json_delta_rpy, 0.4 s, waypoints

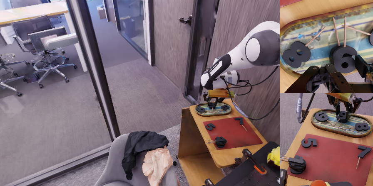R 586 -295 25, 0 1 -100, 63 77 1, 43. Camera 64 439 839, 71 -31 -64, -47 -88 -10

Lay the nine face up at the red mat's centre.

{"arm": {"position": {"x": -93.5, "y": 22.3, "z": 28.0}, "rotation": {"roll": -0.6, "pitch": 0.3, "yaw": -32.8}, "grip": 0.02}}
